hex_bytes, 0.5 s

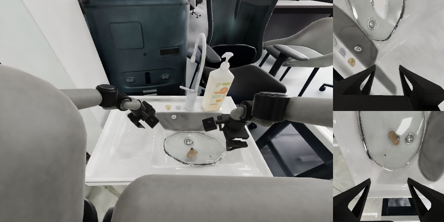R 237 444 274, -1 100 0, 1 0 100, 89. L -89 479 388, 28 95 12, -68 28 -68, 59. Base. Camera 500, 0 72 69, 100 0 0

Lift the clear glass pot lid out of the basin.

800800800800800800023B908568758A091A716677800800800
